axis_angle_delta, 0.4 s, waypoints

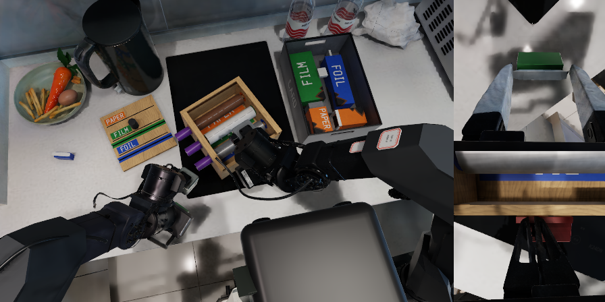R 318 -60 82, 42 16 -89, 35 -94 -1, 0. L 256 137 55, 14 -17 -98, -74 -67 1, 46. Camera 162 40 743, 29 -7 -96, -24 -97 0

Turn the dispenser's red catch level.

right position: -0.3 0.0 0.2; rotation: -0.47 0.87 0.16 1.0
left position: -1.1 -5.3 1.2; rotation: -0.77 -0.63 -0.11 12.1; gripper: 0.1
